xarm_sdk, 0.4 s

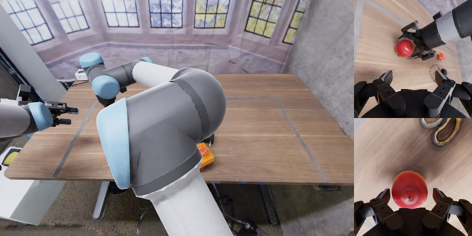R 592 323 53, -1 -1 -100, -67 -74 2, 85. L 474 419 175, 44 -65 -61, -6 -70 71, 85. Camera 41 8 630, 68 2 -73, 1 -100 -2
right.set_servo_cartesian([591.5, 323.4, 52.8, 179.1, 0.2, -42.3])
right.set_gripper_position(849)
left.set_servo_cartesian([473.7, 418.7, 174.9, 130.9, -20.8, 17.1])
left.set_gripper_position(848)

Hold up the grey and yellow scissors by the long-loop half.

right.set_servo_cartesian([606.9, 233.8, 112.1, 179.6, -0.2, -69.0])
right.set_gripper_position(850)
left.set_gripper_position(850)
